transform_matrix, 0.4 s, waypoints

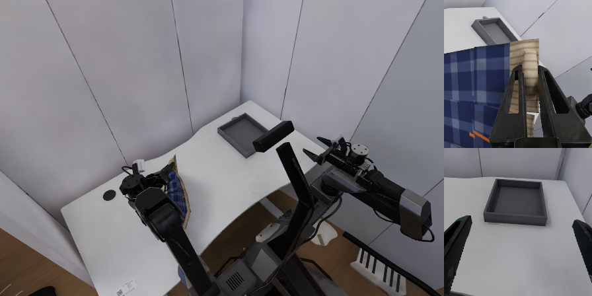R 129 -327 247, 100 3 -8, 3 -100 0, 92. L 392 190 277, 41 -91 -6, -65 -33 68, 12. Camera -181 390 1019, 52 -41 -75, -63 -78 -2
right matrix: 0.078 0.031 0.996 0.129 0.006 -1.000 0.031 -0.327 0.997 0.004 -0.078 0.247; gripper: 0.092
left matrix: 0.642 -0.651 0.405 0.392 0.239 -0.332 -0.912 0.190 0.728 0.683 -0.057 0.277; gripper: 0.012

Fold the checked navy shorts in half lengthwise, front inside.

left matrix: 0.680 -0.666 0.305 0.376 0.143 -0.288 -0.947 0.134 0.719 0.688 -0.100 0.242; gripper: 0.000
